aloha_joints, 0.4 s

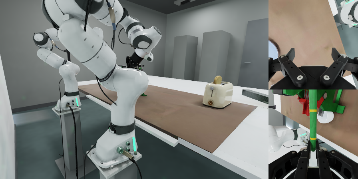R joints 8 -51 13 -160 61 110 -14, 248 -117 250, -6 74 -67, 15 -66 -74, 13. L joints -44 -58 23 -145 20 90 88, 283 398 271, 0 1 -100, -90 43 0, 87. Camera -346 -914 327, 62 75 -22, 77 -64 0
[-0.768, -1.013, 0.410, -2.537, 0.351, 1.573, 1.544, 0.99, 0.144, -0.891, 0.226, -2.796, 1.063, 1.922, -0.237, 0.15]

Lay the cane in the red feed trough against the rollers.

[-0.768, -1.013, 0.410, -2.537, 0.351, 1.573, 1.544, 1.00, 0.264, -1.042, 0.413, -2.906, 1.320, 2.020, -0.041, 0.00]
